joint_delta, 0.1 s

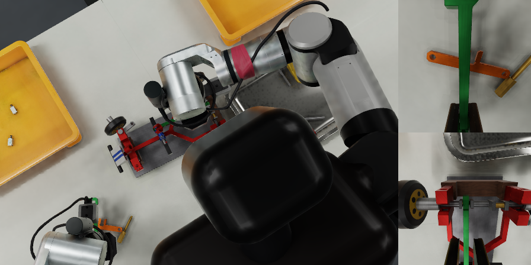R joints -82 -37 73 -90 -65 82 81, 332 -60 116, -1 -7 -100, -100 9 0, 16. L joints -5 60 -25 -120 39 73 74, 171 307 38, -1 0 -100, -44 -90 0, 9. Camera 89 63 1285, 15 -9 -98, -53 -85 0

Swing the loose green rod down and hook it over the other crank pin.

R500500500500500500500499 L500501506496516488510491
